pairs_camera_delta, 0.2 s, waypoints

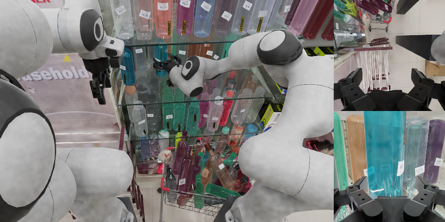R -29 -294 1134, -50 -64 58, -87 38 -33, 85. L -211 -59 716, 1 73 69, 1 69 -73, 85. Camera 768, 0 -68 -74

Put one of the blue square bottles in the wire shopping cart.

R: position x=-6 y=-9 z=+36 rotation rx=-0.9 ry=+0.4 rz=+1.8 grip=+1 | L: position x=+0 y=+0 z=+0
